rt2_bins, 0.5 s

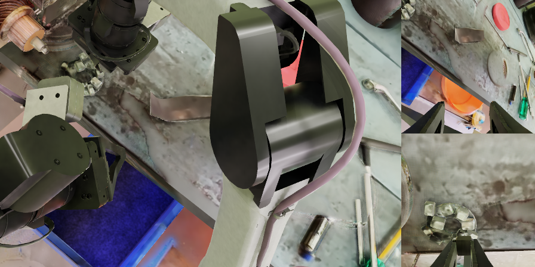R 358 -121 57, 2 0 -100, -70 -71 -1, 11. L 188 -96 142, 45 -67 -59, -18 -71 68, 38. Camera -1 0 707, 34 -34 -88, -12 -94 32

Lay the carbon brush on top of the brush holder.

0 128 127 128 128 128 128 255 128 128 128 128 128 128 144
